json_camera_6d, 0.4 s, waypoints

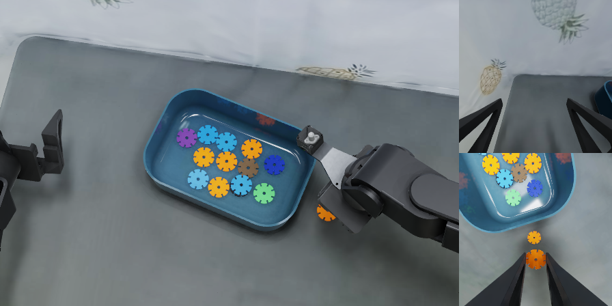R 155 62 986, -16 19 97, 66 -71 25, 29. L -290 -55 991, 16 -75 65, 99 13 -8, 99. Camera 1030, 0 -33 -94
{"right": {"position": [0.155, 0.062, 0.986], "rotation": [-0.734, -0.679, 0.018, 0.661, -0.708, 0.249], "gripper": 0.029}, "left": {"position": [-0.290, -0.055, 0.991], "rotation": [0.024, -0.651, -0.758, 0.988, 0.133, -0.083], "gripper": 0.099}}

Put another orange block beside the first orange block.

{"right": {"position": [0.174, 0.082, 1.019], "rotation": [-0.812, -0.583, 0.003, 0.561, -0.780, 0.276], "gripper": 0.025}, "left": {"position": [-0.290, -0.055, 0.991], "rotation": [0.024, -0.650, -0.759, 0.988, 0.133, -0.083], "gripper": 0.099}}
